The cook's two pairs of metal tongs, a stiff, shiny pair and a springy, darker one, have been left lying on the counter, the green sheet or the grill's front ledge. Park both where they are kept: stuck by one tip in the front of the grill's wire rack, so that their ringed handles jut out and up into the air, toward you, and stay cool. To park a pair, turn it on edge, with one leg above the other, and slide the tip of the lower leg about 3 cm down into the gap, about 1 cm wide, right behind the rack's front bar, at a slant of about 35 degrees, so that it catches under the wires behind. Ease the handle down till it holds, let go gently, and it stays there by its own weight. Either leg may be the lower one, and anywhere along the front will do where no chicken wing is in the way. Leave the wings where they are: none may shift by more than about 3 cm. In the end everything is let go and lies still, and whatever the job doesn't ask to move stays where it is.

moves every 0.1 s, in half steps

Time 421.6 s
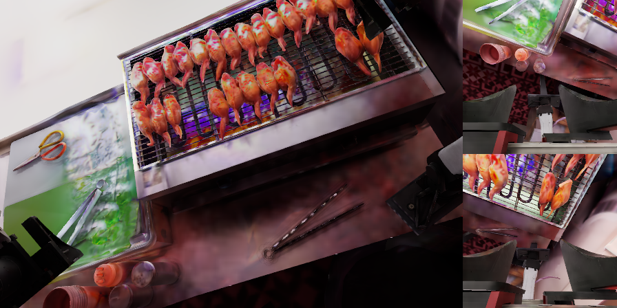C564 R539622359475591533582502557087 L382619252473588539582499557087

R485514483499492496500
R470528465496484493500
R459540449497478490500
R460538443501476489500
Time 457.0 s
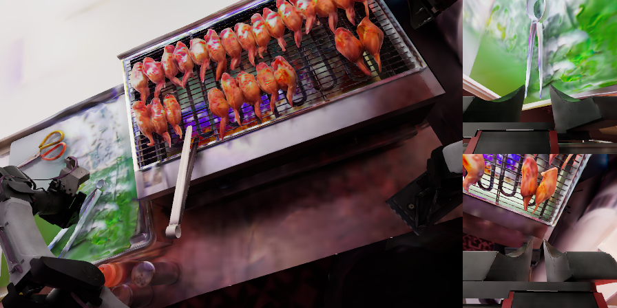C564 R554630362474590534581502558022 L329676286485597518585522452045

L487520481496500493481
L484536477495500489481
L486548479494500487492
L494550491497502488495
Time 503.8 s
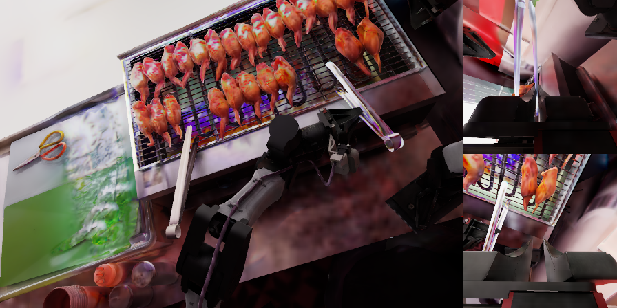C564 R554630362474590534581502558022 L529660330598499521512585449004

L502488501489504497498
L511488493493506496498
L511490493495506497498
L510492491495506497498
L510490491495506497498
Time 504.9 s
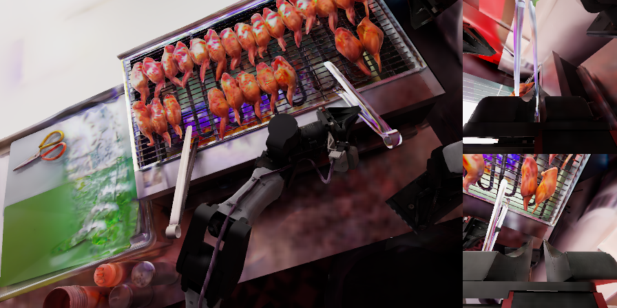C564 R554630362474590534581502558022 L529660331598499521512584448004

L507492494
L506494492
L506496492
L504496493
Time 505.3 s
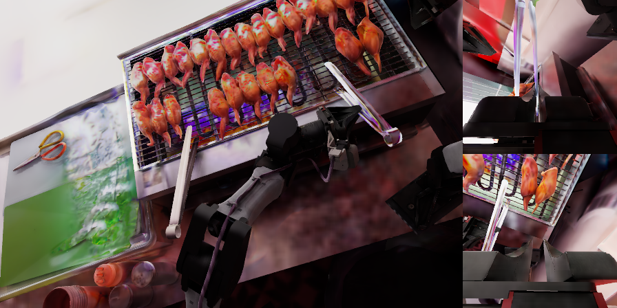C564 R554630362474590534581502558022 L529660331598499521513584447004

L503496495
L503496495
L503496495
L501498496
hold
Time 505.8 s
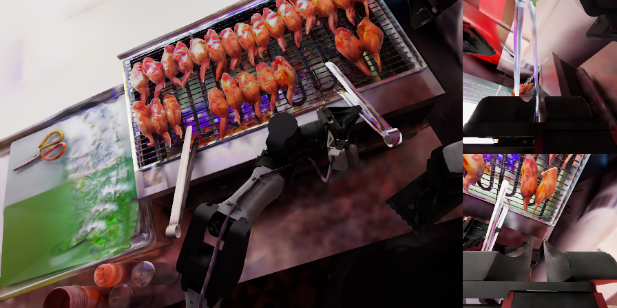C564 R554630362474590534581502558022 L530659331598498520512583446004

hold
L499498498502500499514
L501498498502500499506
hold
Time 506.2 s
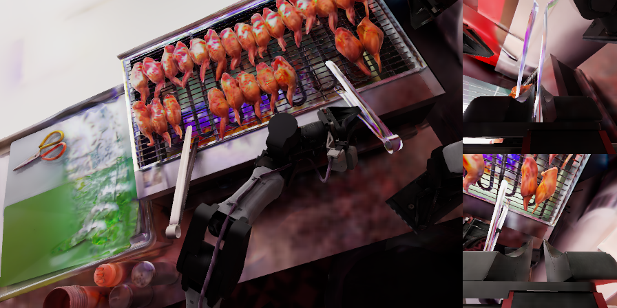C564 R554630362474590534581502558022 L530660330598499518511583445010

L498494507504496501500
L496494507504494501500
L496494507504494501500
L496494507504494501500
L497494505504496499507
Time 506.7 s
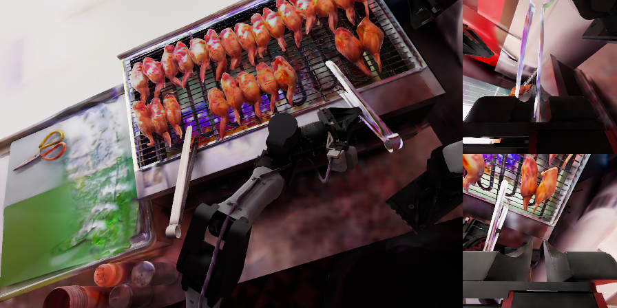C564 R554630362474590534581502558022 L530660330598499518511583445009

L497494505502496499507
L497494503
L498496501
hold
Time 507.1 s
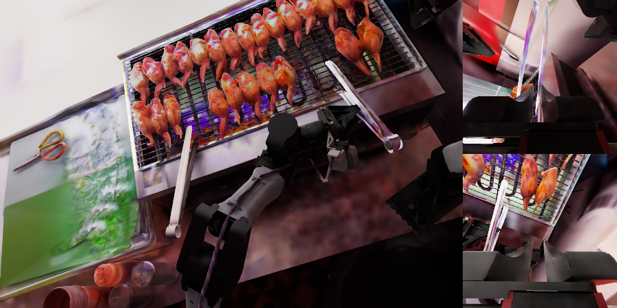C564 R554630362474590534581502558022 L530660330598499519512583446014

hold
L500496500500500500508
L500496500500500500508
hold
hold
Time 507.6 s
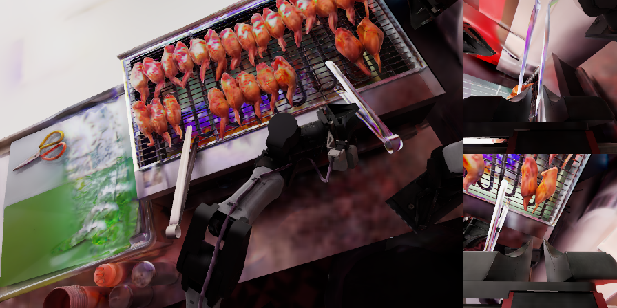C564 R554630362474591534581502558022 L530660331598499520512583446022

L499496498
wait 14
L486498495
L475502492
L466502488
L459500493
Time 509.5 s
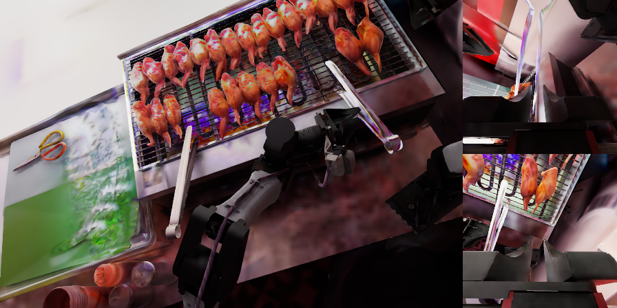C564 R554630362474591534581502558022 L527661328598499519511583445022

L445496494
L442494493
L452492490
L462490490
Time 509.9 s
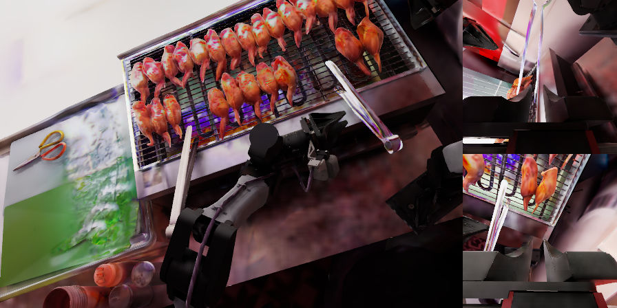C564 R554630362474591534581502558022 L520660326598499520512583446022

L470490487
L472492489
L473492493
L474492495
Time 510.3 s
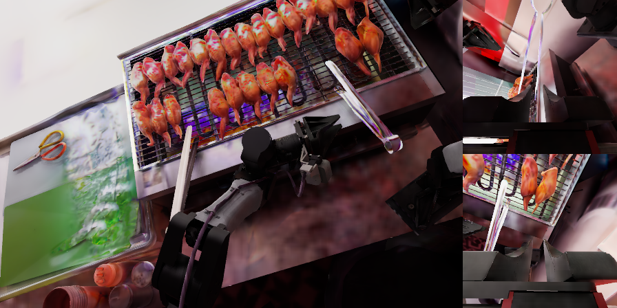C564 R554630362474591534581502558022 L516659324598499520512583446022

L476494496
L476494496
L479496497
L483496498
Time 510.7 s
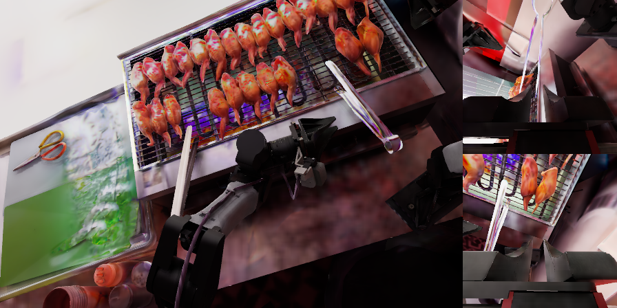C564 R554630362474591534581502558022 L514658323598499520512583446022

L488498501
L490498503
L491500505
L491500505
L491500505
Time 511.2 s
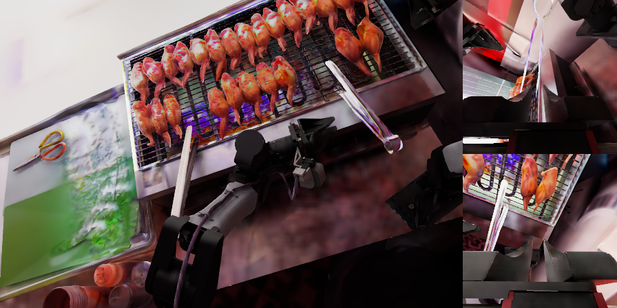C564 R554630362474591534581502558022 L513657323598499519512584447022

L491502505
L494504502
L498504501
L500504500
